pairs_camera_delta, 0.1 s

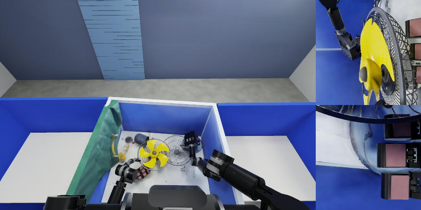R 321 393 1483, -38 29 88, 80 -37 48, 10, tips -20 93 159, -34 106 137, -41 120 108, -37 139 83. L -134 492 1310, -2 -44 90, -76 -57 -30, 59, tips -26 -97 157, -15 -162 173, -21 -184 148, -29 -195 116. Camera 1421, -1 -66 -75

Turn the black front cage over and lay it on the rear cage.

R: position x=+22 y=-39 z=-20 rotation rx=+3.6 ry=+7.1 rz=-7.7 grip=-1 thumb thumb_x=+0 thumb_y=+0 thumb_z=+0 index index_x=+0 index_y=+0 index_z=+0 middle middle_x=+0 middle_y=+1 middle_z=+0 | L: position x=+0 y=+0 z=+0 grip=-1 thumb thumb_x=-1 thumb_y=+0 thumb_z=+0 index index_x=+0 index_y=+0 index_z=+0 middle middle_x=+0 middle_y=+0 middle_z=+0 ring ring_x=+0 ring_y=-1 ring_z=+0
